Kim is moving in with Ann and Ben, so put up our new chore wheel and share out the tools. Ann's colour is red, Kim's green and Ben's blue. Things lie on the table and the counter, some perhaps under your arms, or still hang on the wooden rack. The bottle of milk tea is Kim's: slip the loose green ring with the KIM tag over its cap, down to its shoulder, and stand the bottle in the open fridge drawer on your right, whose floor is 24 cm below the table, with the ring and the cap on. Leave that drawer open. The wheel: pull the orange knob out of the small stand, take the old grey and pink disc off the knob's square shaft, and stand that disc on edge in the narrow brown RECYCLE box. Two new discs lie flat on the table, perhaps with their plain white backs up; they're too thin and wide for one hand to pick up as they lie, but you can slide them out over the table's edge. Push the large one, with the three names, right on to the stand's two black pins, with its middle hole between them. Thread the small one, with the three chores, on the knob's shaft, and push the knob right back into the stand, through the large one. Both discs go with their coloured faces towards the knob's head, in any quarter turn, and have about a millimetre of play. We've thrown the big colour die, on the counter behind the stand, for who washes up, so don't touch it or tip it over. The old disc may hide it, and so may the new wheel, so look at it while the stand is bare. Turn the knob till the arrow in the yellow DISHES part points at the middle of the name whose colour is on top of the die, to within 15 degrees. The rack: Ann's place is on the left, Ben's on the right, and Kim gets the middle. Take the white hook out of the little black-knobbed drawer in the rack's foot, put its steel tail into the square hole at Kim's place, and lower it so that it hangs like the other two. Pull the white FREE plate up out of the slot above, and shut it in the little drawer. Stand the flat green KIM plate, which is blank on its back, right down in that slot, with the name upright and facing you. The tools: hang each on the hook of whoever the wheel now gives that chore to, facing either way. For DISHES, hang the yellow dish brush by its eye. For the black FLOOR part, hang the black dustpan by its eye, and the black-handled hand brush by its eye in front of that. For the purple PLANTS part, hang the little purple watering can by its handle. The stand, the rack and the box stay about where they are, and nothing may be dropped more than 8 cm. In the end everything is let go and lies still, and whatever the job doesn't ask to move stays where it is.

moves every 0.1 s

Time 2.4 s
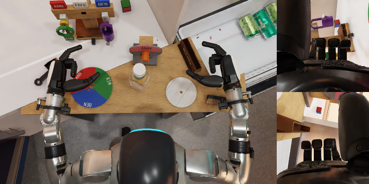C580 R550681315417468546550495587099e576686223 L456683313583481552554507416097e437690219

L495500504502493498500
L490500508503486497500
L488500510505481496494
L489500511505481497494
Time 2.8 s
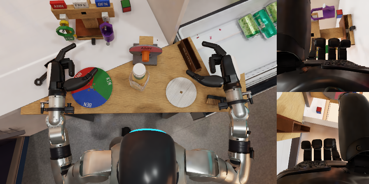C580 R550681315417468546550495587099e576686223 L451683316572475565568507427096e440693218

L489502511504480497494
L491500512505481497500
L491500512505481497500
L491501512504481497500
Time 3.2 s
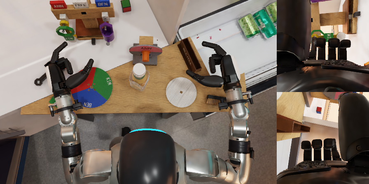C580 R550681315417468546550495587099e576686223 L446683320552467579585507447091e447699220

L492500511504481497494
L493500511504481498494
L494500512504481498495
L494501512504481498500
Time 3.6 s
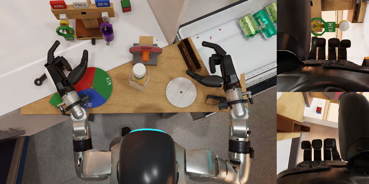C580 R550681315417468546550495587099e576686223 L441682324529460587595505470084e454703225

L494503512503483498500
L497502510503486498500
L500500509503489499500
L504498506502494500500
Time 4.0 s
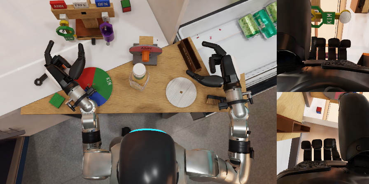C580 R550681315417468546550495587099e576686223 L436683328510457590599501489084e459706231

L505498506502495501500
L505497506503494501500
L505497508503493500500
L505496508503493500500
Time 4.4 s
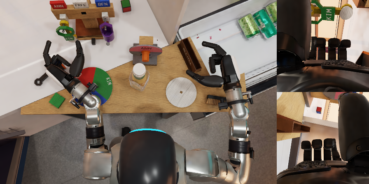C580 R550681315417468546550495587099e576686223 L434684329500455589600500500084e462706234

L507496507502496501500
L509496505
L511495504
L513494504502502501500
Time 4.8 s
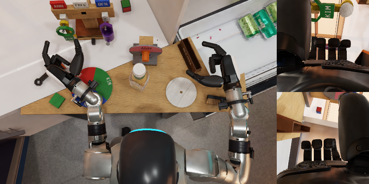C580 R550681315417468546550495587099e576686223 L432684330496455589600499504084e463706236

L513493504502503501500
L513493503502503502500
L510494502501503502500
L507495502
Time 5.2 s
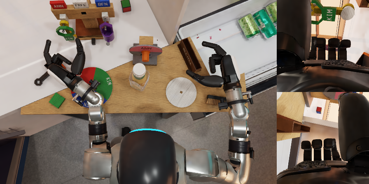C580 R550681315417468546550495587099e576686223 L434683330497454588600500503083e464706237

L503497501
hold
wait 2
L503500506
L506500511
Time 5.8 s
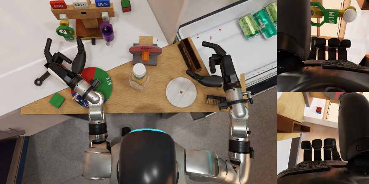C580 R550681315417468546550495587099e576686223 L435682331499453588600501502083e464706238

L505501510
L502505510
L500504510
L500503511
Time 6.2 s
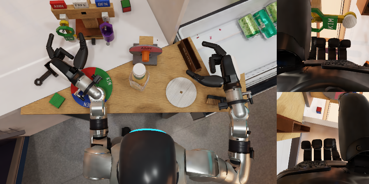C580 R550681315417468546550495587099e576686223 L437682335499453588600501502083e464706241

L499502506
L499502505
L499501506
L499501508
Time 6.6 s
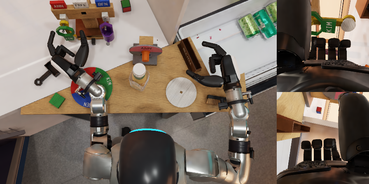C580 R550681315417468546550495587099e576686223 L437683338499454589600501501083e464705244

L499501508
L498501506
L498500503
L498500500
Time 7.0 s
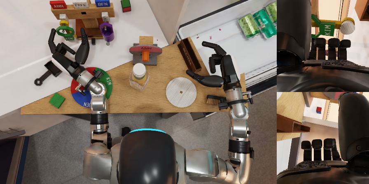C580 R550681315417468546550495587099e576686223 L437683340500454589600501501083e464705245

L498499500
L498499500
L498499500
L498499499
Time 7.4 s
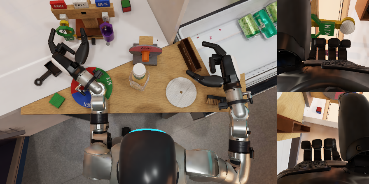C580 R550681315417468546550495587099e576686223 L437683340499454589600501501083e464705246

hold
hold
hold
L500500500500500499460
L500500500500500499460
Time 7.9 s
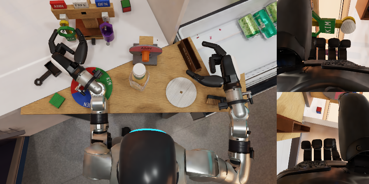C580 R550681315417468546550495587099e576686223 L437683339499454589600501501057e464705246

L500500500500500500486
L501500500500500500490
L501500500500500500490
L501500501500500500490
L501500501
hold
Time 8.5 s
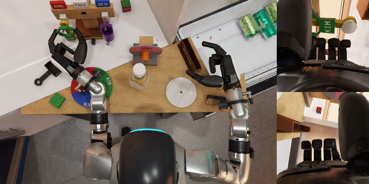C580 R550681315417468546550495587099e576686223 L437682339499453588600501502055e464705246

hold
hold
hold
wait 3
L500494499
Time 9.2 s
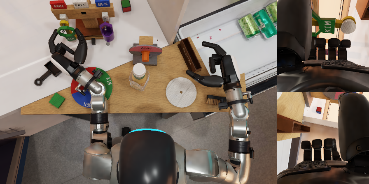C580 R550681315417468546550495587099e576686223 L437683340499454589600501502055e464705245

L500488499
L500489490
L500494481
L501497475
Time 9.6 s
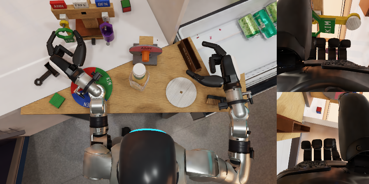C580 R550681315417468546550495587099e576686223 L436680335498454589600501503055e464705243

L501498474
L502498483
L501498492
L504497496501508502490
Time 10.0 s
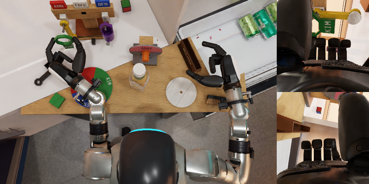C580 R550681315417468546550495587099e576686223 L437679330499453588600502502055e463706237

L507496494502515505490
L510493492504521506490
L508489490505520506490
L506488489506520507490
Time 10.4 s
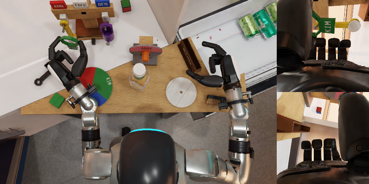C580 R550681315417468546550495587099e576686223 L442678329524452584597511478055e457705231

L506488489506520507490
L504489489505519508490
L503490488504518508490
L502489488504518509490
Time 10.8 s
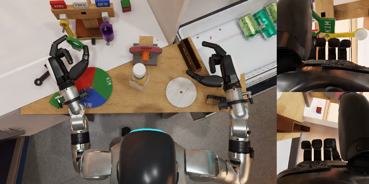C580 R550681315417468546550495587099e576686223 L448675326551453572586523455055e450702229

L501489488505517510490
L500489488505516510490
L499488488504516510490
L500485488504516511490
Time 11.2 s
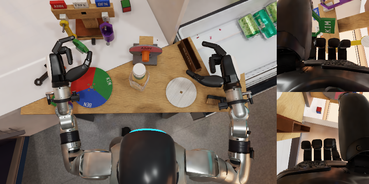C580 R550681315417468546550495587099e576686223 L452673323573461556568536437055e443698230

L499484489505515511490
L499484489505514511490
L499484489505514512490
L499484489504513513490
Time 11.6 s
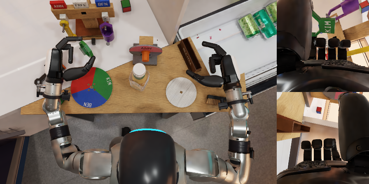C580 R550681315417468546550495587099e576686223 L457671319589474537546548425055e438694234

L500483489504513513490
L500483489504512513490
L501481489504512513490
L502482489503511513490
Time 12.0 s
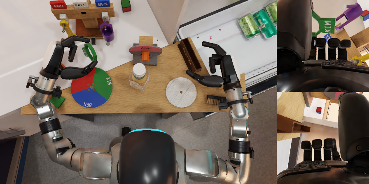C580 R550681315417468546550495587099e576686223 L461669316598492519520556420055e434688240

L504483490503511514490
L505483490502511514490
L506482490502510515490
L507482490501509515490
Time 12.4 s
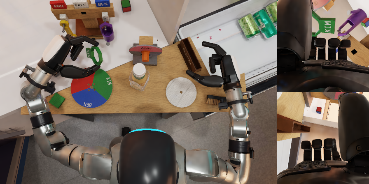C580 R550681315417468546550495587099e576686223 L466667313599515504494558419055e430681245

L508482491501509515490
L511483491500508516490
L512484491500507516490
L514486491499506517490
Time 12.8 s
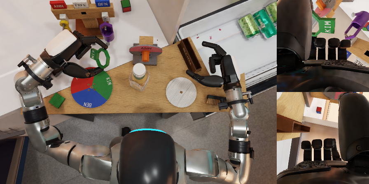C580 R550681315417468546550495587099e576686223 L471664310592538492471553420055e428673248

L515486491498505517490
L516487491497504518490
L517488492496503518490
L518489493495501518490
